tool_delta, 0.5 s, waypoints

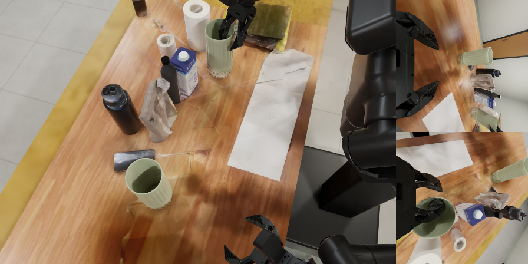R 54 862 778, -36 88 -31, -66 0 75, 43. L 41 907 126, -61 60 52, 66 2 75, 95. Camera 1062, -6 90 44, 100 6 0

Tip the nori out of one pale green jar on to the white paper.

R500500500500500500457
